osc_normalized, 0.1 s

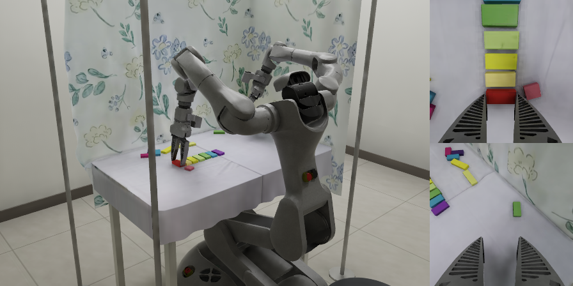R 604 -367 131, 28 32 -91, 76 -65 0, 71. L 515 121 26, 0 18 -98, -100 0 0, 59. Camera -963 1163 765, 72 -61 -34, -65 -76 0

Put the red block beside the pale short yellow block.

[0.000, 0.000, 0.000, 0.000, 0.000, 0.000, -0.19, -0.003, -0.003, 0.003, 0.008, 0.006, 0.001, -0.18]
